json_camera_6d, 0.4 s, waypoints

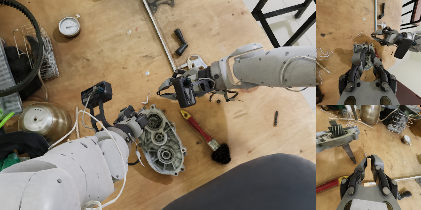R 12 -34 994, -90 25 36, -29 -96 -5, 10. L -44 24 882, 28 -36 89, 82 -39 -41, 8. Camera 1017, 0 -26 -97
{"right": {"position": [0.012, -0.034, 0.994], "rotation": [-0.334, 0.148, -0.931, -0.288, -0.957, -0.048], "gripper": 0.010}, "left": {"position": [-0.044, 0.024, 0.882], "rotation": [-0.494, -0.849, -0.187, 0.824, -0.389, -0.412], "gripper": 0.008}}

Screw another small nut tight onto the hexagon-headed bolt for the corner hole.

{"right": {"position": [0.012, -0.033, 0.996], "rotation": [-0.337, 0.146, -0.930, -0.290, -0.956, -0.045], "gripper": 0.000}, "left": {"position": [-0.030, 0.024, 0.879], "rotation": [-0.458, -0.859, -0.229, 0.859, -0.361, -0.363], "gripper": 0.000}}
